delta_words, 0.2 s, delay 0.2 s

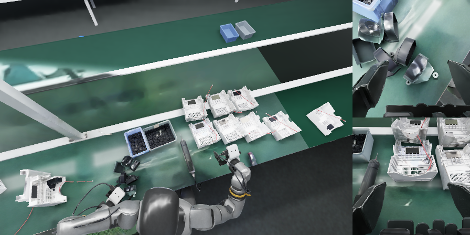R 257 858 216, -29 61 73, 94 4 34, 82. L -237 930 24, 38 70 61, 79 10 -60, 77. Camera 1031, 2 91 42, 100 -2 0

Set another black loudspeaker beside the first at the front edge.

R right 0 L left 25 away 19 tipnear 3 cw 18 tipleft 5 open 1
